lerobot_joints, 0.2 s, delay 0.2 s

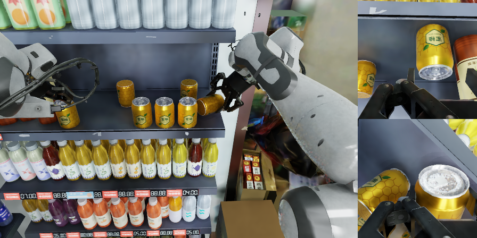R joints 31 13 -21 -78 39 104 -134, 638 15 35, 14 59 -80, -62 -58 -53, 66. L joints 5 -41 17 -124 7 123 7, 422 491 113, 61 15 -78, -23 97 1, 75. Camera -108 2 474, 81 16 -57, 19 -98 0
{"right_j1.pos": 31.5, "right_j2.pos": 12.8, "right_j3.pos": -21.5, "right_j4.pos": -78.3, "right_j5.pos": 39.4, "right_j6.pos": 104.4, "right_j7.pos": -133.7, "right_grip.pos": 75, "left_j1.pos": 5.0, "left_j2.pos": -41.4, "left_j3.pos": 17.5, "left_j4.pos": -124.2, "left_j5.pos": 6.9, "left_j6.pos": 122.8, "left_j7.pos": 6.5, "left_grip.pos": 84}

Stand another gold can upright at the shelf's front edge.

{"right_j1.pos": 31.0, "right_j2.pos": 13.0, "right_j3.pos": -21.7, "right_j4.pos": -75.9, "right_j5.pos": 39.6, "right_j6.pos": 101.8, "right_j7.pos": -133.0, "right_grip.pos": 30, "left_j1.pos": 5.0, "left_j2.pos": -41.4, "left_j3.pos": 17.5, "left_j4.pos": -124.2, "left_j5.pos": 6.9, "left_j6.pos": 122.8, "left_j7.pos": 6.5, "left_grip.pos": 84}
